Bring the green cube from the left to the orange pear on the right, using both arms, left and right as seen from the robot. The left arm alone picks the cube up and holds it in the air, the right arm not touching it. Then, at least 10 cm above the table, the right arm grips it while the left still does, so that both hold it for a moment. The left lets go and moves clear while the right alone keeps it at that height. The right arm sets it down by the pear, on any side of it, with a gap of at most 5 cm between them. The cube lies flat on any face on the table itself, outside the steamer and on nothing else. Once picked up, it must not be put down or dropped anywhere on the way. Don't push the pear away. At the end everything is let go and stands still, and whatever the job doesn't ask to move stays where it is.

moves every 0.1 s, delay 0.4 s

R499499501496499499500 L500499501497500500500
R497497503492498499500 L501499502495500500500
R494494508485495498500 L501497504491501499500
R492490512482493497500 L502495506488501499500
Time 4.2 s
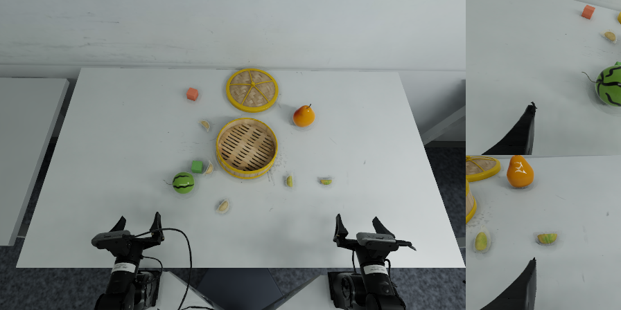C566 R593678282507538592600500492100 L439678282498540591598482510100

R488487518481489495495 L504494509486502499500
R485486521482486494495 L504495510485502499500
R481484524484483494494 L506494513485503499494
R478484526485481495500 L506494515486503499494
R474484527488479496494 L507493519486503500493
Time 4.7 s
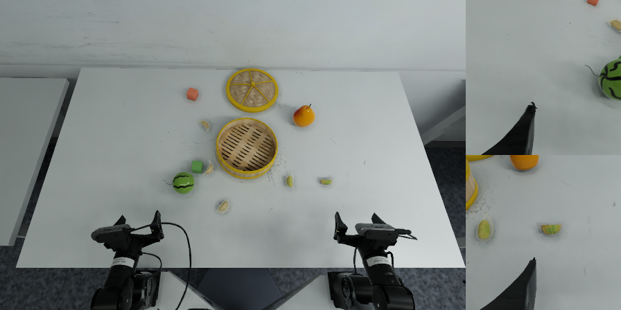C566 R591676285503555584600496499098 L439678283498552585598484512100

R472483528490478496500 L508493521486504500500
R470484528492477496495 L509493525486504501493
R468484528493476496500 L511493528486505501495
R467485528495476497495 L514494531486505501493
R466486527496475498500 L515495533486505501495
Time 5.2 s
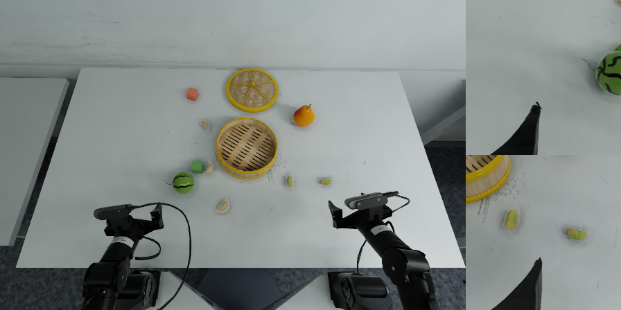C566 R583669296487570570596492526089 L441676289501569572598485512091

R476491518498483499500 L511497522491503500500
R474491517499483500500 L511499522492504501495
R471490520499481501500 L514500525491504501495
R477491516500484501500 L512499520493503501500
R474491517501483501493 L514501521493504501494
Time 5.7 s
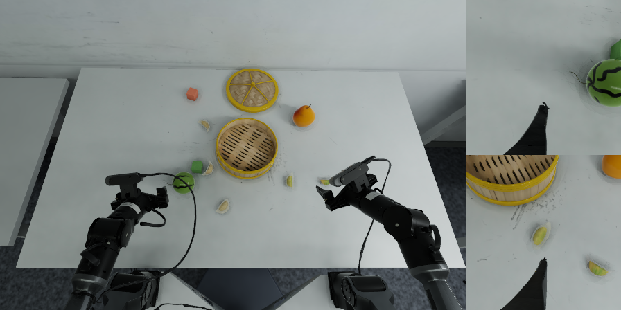C566 R571664307470576558583490556083 L446674301505582558599489508082

R470490519501480501493 L515502524492504501495
R464488523502477502493 L520504530491505502492
R462487524504475503500 L522506530490505502495
R461488523505475504495 L523509528490505503492
R461489523506475504500 L523511527490505503494
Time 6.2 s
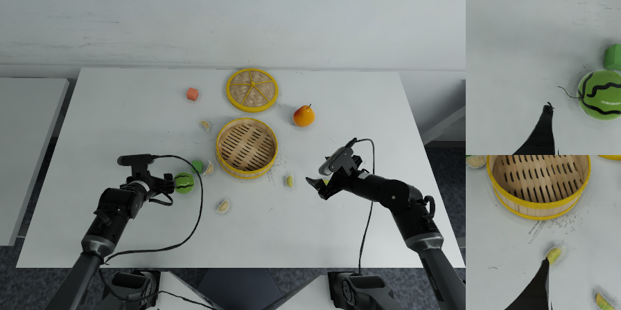C566 R561660314457576550568491573077 L451675310506587548599490505073

R461489522507476504495 L524514525490505503492
R461489521507477505500 L524516523490505503495
R473492513505484504500 L517512514493503503500
R475493512505485504500 L515513510494503503495
R476494510505486504500 L515513509494502503495
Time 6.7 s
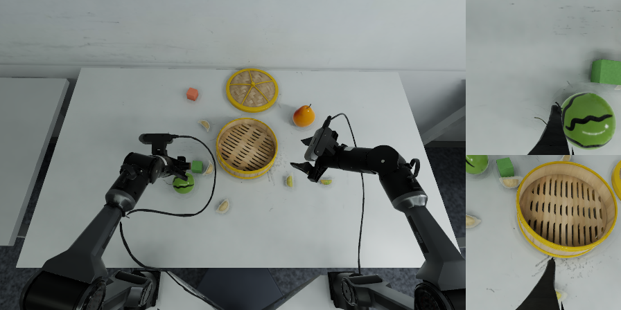C566 R547656325440570538541487590070 L460678323506593536600494499061

R476494511506486504500 L515514509494503503500
R482495507504490504500 L511510506496502502500
R485496506503491504494 L509508504496502502495
R486496505503492503494 L508508503496501502495
R486496505503492503500 L508508503496501502500
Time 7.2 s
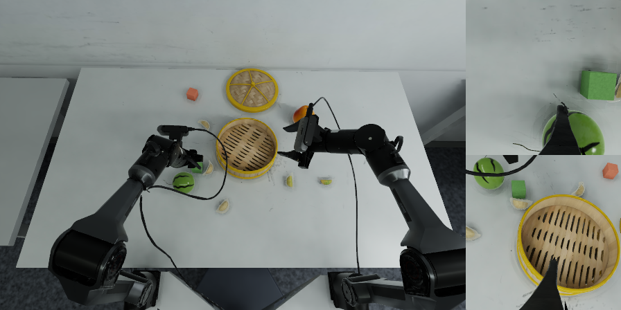C566 R537653332430564531524480595068 L466685328504596526600497495055

R487496504503493503500 L508508502497501502500
R489497504502493503500 L507506502497501501500
R489497503502493503500 L507506502497502501500
R489497503502493503500 L507506502497502502500
R490497502502494503500 L507505501498502501500
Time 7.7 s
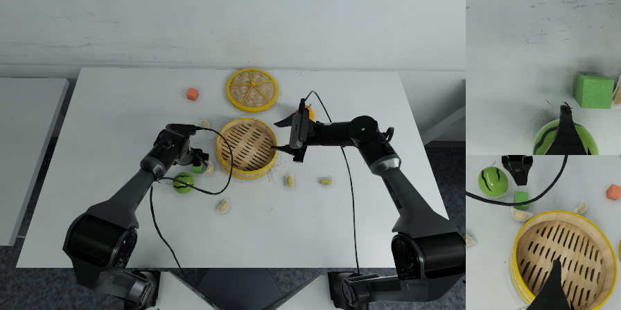C566 R533652335425561527515476596063 L469688329502598522600499493050

R492497501501496502500 L505503500
R495497500 L503501500
R496498499 L503500500
R497499499 L502500500
R497499499 L502500500
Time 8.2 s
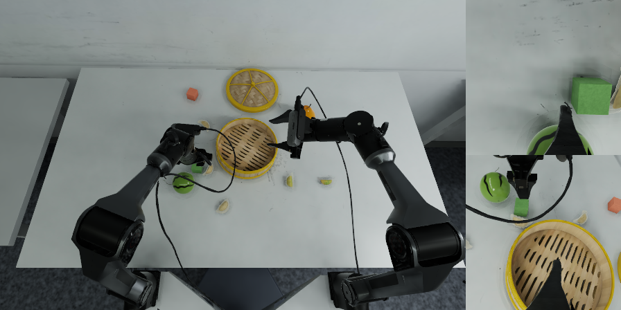C566 R530652336423558525510473596063 L471691330501598519600500492050

R497499499
R497499499
R498499499
hold
hold
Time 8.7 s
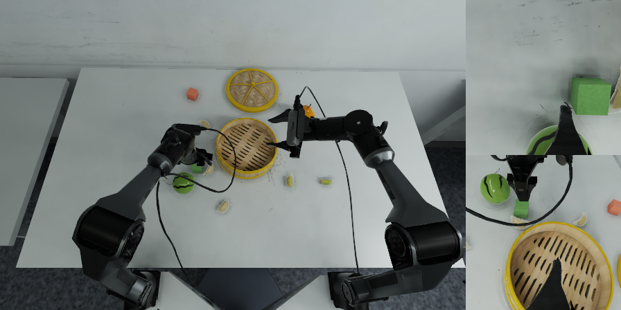C566 R529652336422558524509473596063 L471691330501598519600500492050

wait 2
L503507502499500501500
L507514504
L506520504
L504521504
L502519505
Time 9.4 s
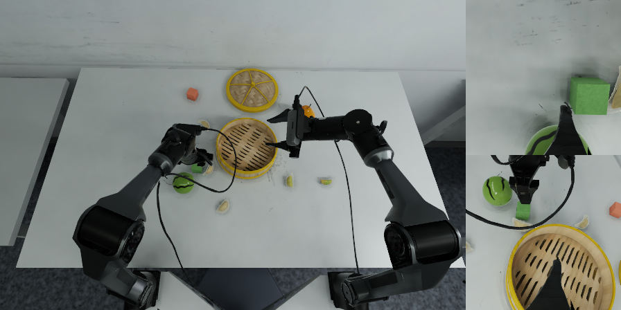C566 R529651336422558523509473596063 L472691330501598519600500491050

L501516503
L500515501
L500513500
L499512500
L499512499
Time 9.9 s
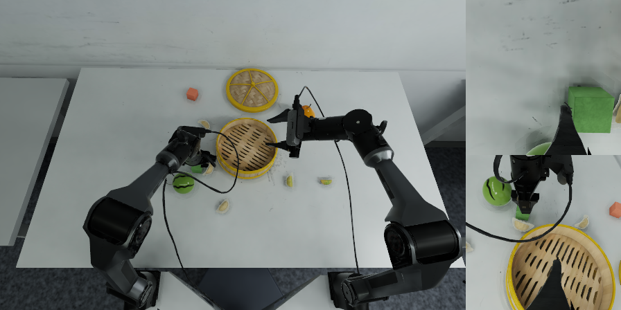C566 R529651336422558523509473596063 L473698332500598517600501491050

L499512499
L499512499
L499509500
L499506500
L499504499
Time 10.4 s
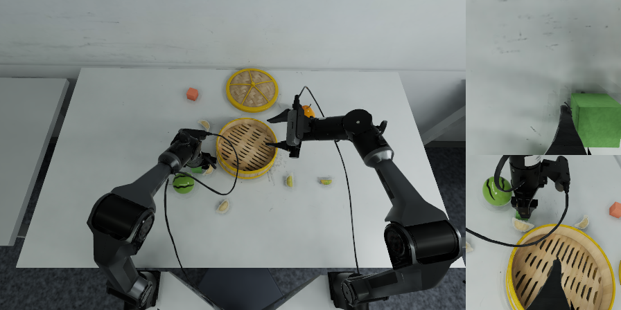C566 R529651336422558523509473596063 L473702332500598517600501491050

L499503499
L499503499
hold
hold
hold
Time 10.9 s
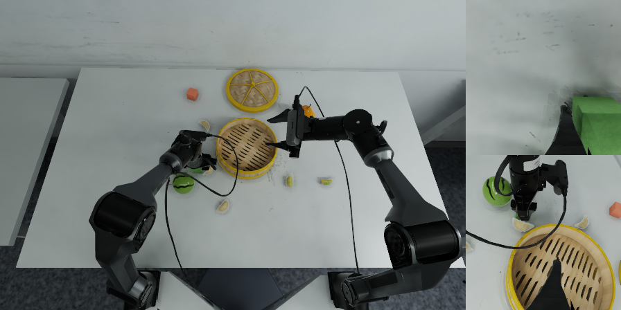C566 R529651336422558523509473596063 L473704332500598518600501491050

hold
hold
L500500500500501500460
L500499500500501500460
L500500500500501500464
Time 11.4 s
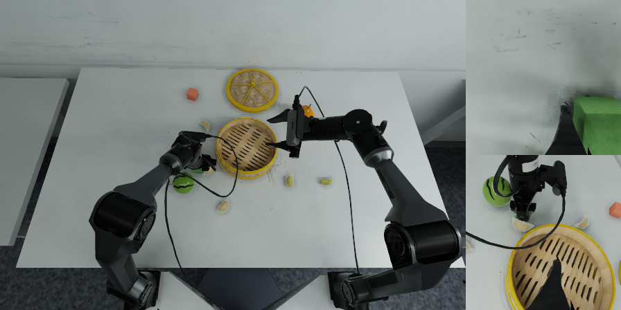C566 R529651336422558523509473596063 L473705331500598518600501491050

L500500500500500500473
L500500500500500500473
L500499500500500500473
L500494500
L500488500
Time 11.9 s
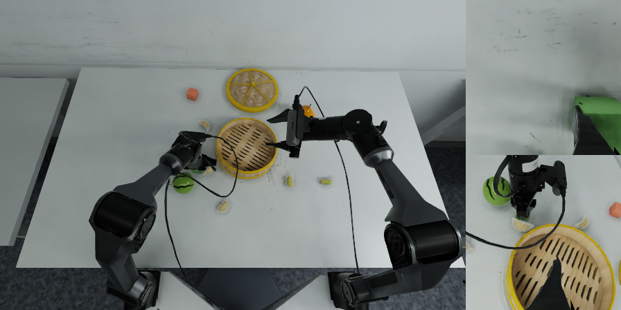C566 R529651336422558523509473596063 L473705331501598518600501491028

L501480500500499495490
L502473501500497490490
L506464502501496483490
L509459503501495478490
L514457504502496475490
L518457504503497474490
L522457505504499474490
L524458505505501474490
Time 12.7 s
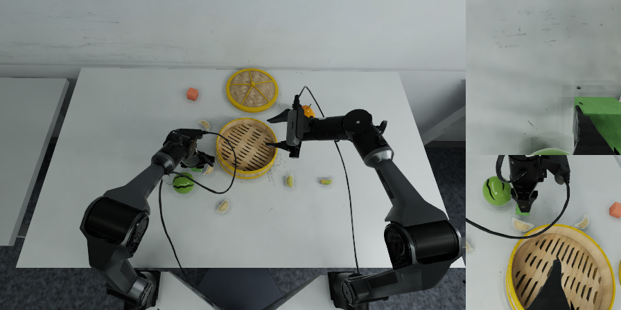C566 R529651336422558523509473596063 L474697331513598518599488494027

L528458506506503474490
L531458506506504474490
L535459507507505474490
L537459507507505474490
L540460508508506474490
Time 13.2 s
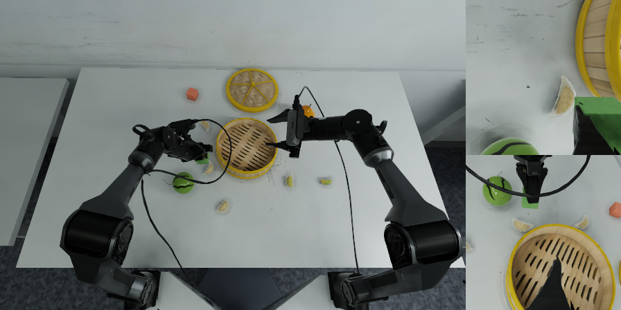C566 R529651336422558523509473596063 L481683333544587522589455496027

L543462509508507474490
L543466509507507476490
L540471508506506479490
L536475505506506482490
L525481502504505488490
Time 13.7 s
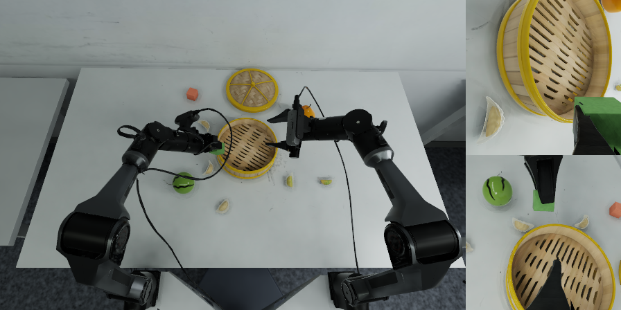C566 R529651336422558523509473596063 L495670336571565526570430486027

L521484502504504490490
L520485502503504490490
L520485502503504490490
L519485501503504491490
L516486501503504492490
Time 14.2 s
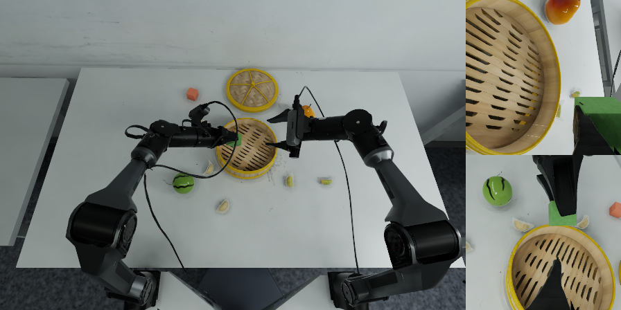C566 R529651336422558523509473596063 L506664339583549526554419479027

L512488500502503494490
L511488500502503495490
L512488500502503494490
L513488500503503494490
L513488500503503494490
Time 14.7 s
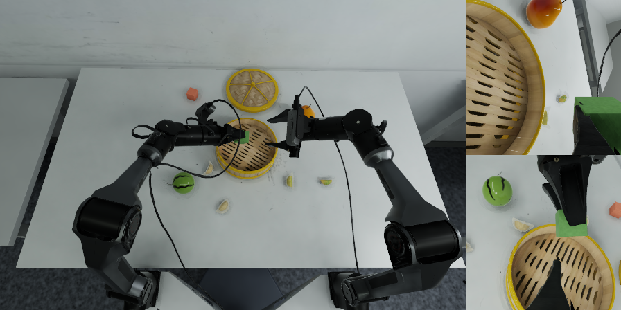C566 R529651336422558523509473596063 L511662340588541525547415476027

L510488499502503495490
L508489499502502496490
L506490499501502496490
L505491498501502497490
L505491498501502497490
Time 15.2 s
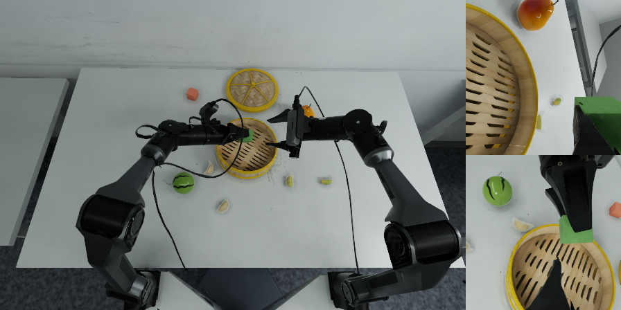C566 R529651336422558523509473596063 L514661341589538525544414474027

L505492498501502497490
L504493499501502497490
L503495499
L501498500
hold
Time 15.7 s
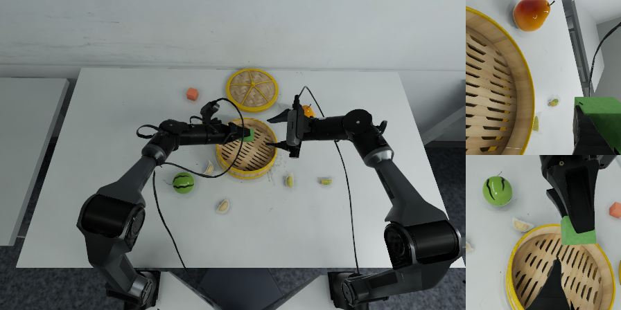C566 R529651336422558523509473596063 L515660341590537524542413474027

hold
hold
hold
hold
R490506501
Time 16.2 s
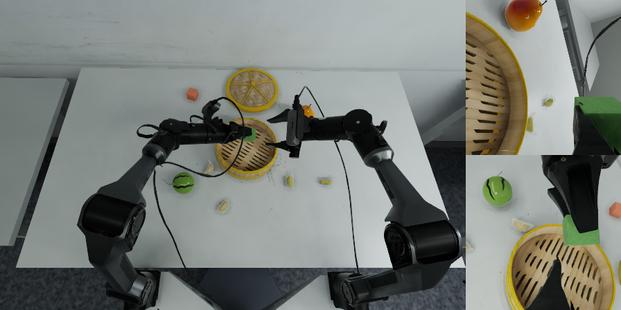C566 R528651336421558523508474596063 L516659340591535523540413473027

R482511502
R483510502
R484511505
R486511505
R487511506
R489510505
R490507504
R492506504
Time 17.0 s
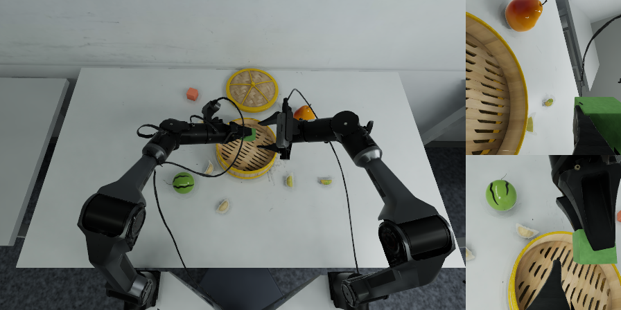C566 R522655336421558521507474596063 L516659340591535523540413473027

R493505504
R493505505
R493504505
R495503504
R497501503
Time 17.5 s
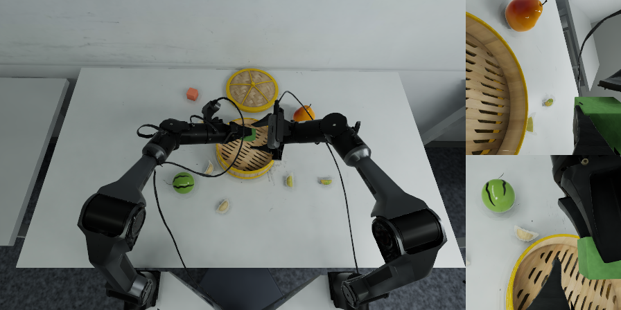C566 R518658337421558521507475596063 L516659340591535523540413473027

R499499503
R500499503
R500499503
R500499503
R500500502
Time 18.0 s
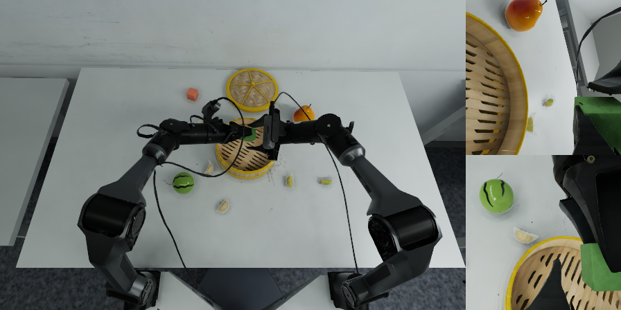C566 R516660337421558521507475596063 L516659340591535523540413473027

hold
hold
hold
hold
R500500500500501500460
R500500500500501500460
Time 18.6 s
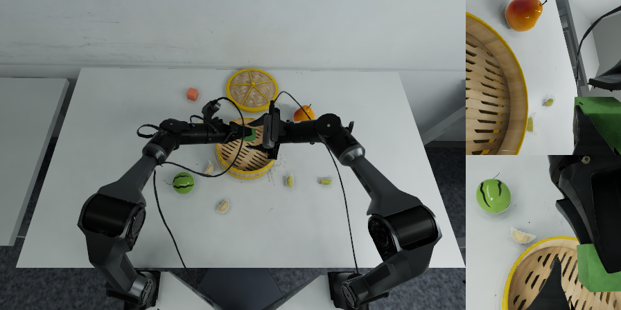C566 R516660338421558522508474596063 L516659340591535523540413473027

R500500500500501500460
R500501497499500500470
R500501498499500500471
R500501498499499500471
R500501498
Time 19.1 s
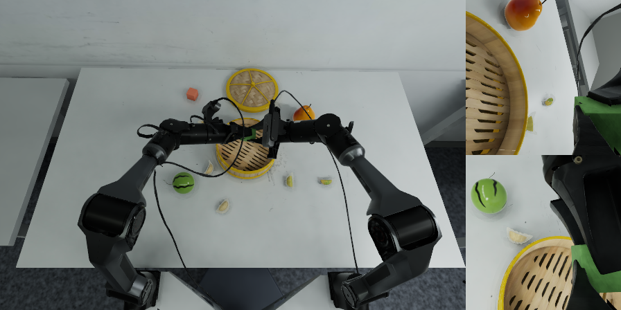C566 R516659339422557524509473596030 L516659340591535523540413472027

R500501498
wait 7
L500499500500500500535
L500499500500500500535
R499500498500500500473 L500499501500500500529
R499500500501500500473 L500499500501500500510
R501498503502501500474
R501497504
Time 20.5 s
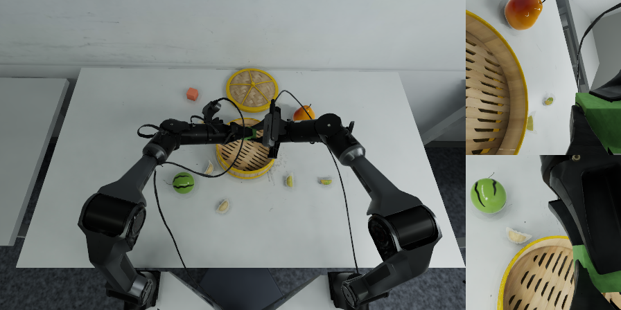C566 R516660339422557523509473596028 L516659340591535522540412473052

R501497504
R501497504
R501497503 L492497497501500501500
R500497502 L483493495501499502500
R500498502 L473486492502498504500
R500498501 L465483489502498505500
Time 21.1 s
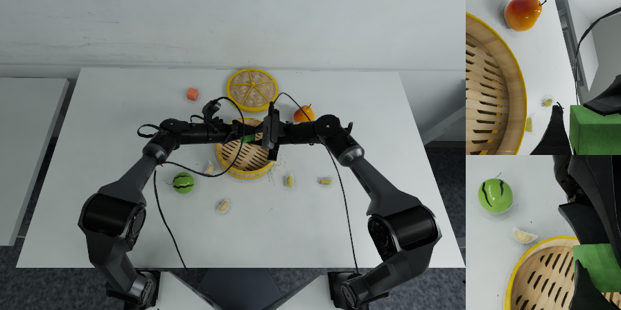C566 R516660337421558522508475596028 L516659340591535523540413473062

R500498501 L472487488501499504500
R507501503498504499490 L472486487501499504500
R513503505496507498490 L471484487501498504500
R513503505496507498490 L476486488501499504500
R524508508493511496490 L477487489502499504500
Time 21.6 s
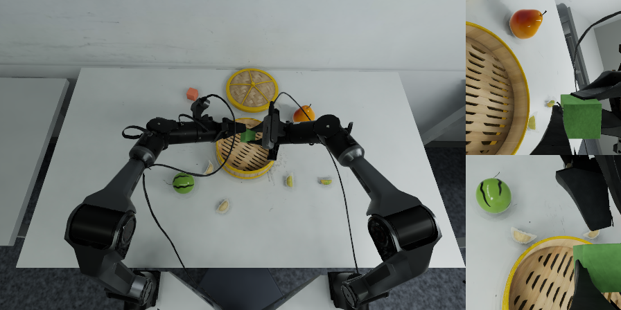C566 R516660338421558522508474596027 L506652339589536529544415470062

R534513511491516494490 L479489490502499504500
R543517513489520493490 L481490490501499503500
R546519514489522493490 L485492491500499503500
R533514510492515495490 L491497493
R532515510492515496490 L496502494
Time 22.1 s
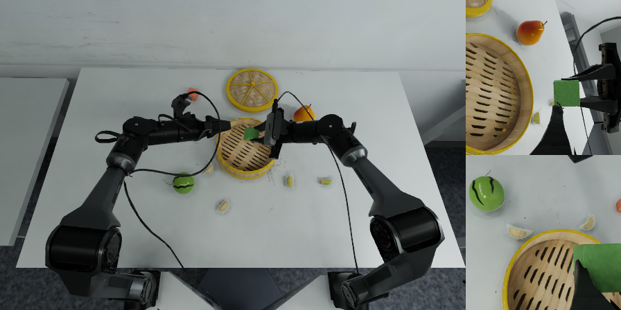C566 R521661340426561527518479596027 L496645337586539534549419467062

R535516510491516495490 L499504495
R529514508493514496490 L499503496
R532516509493516496490 L499503496
R536518511492517496490 L499503496
R530515509493514497490 L500503497
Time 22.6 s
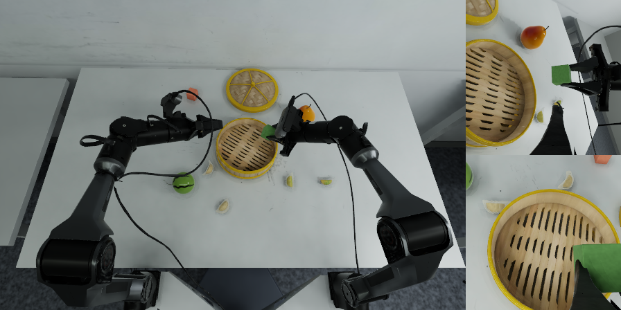C566 R535667345437570535540489591027 L492642336584540536551421467062

R533517510493516496490 L500502498
R536521511492517496490
R531520509493515496490
R533524509492516496490
R535527510492518496490
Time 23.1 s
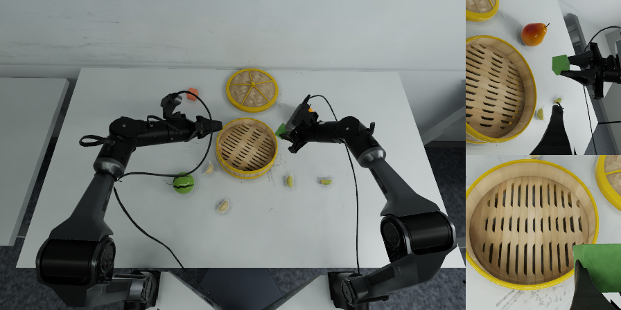C566 R546671348448575541557495582027 L492642335585541535552421468062

R530525508493515497490
R533527509493517497490
R535528511492518497490
R530525509493515497490
R530525509494515497490
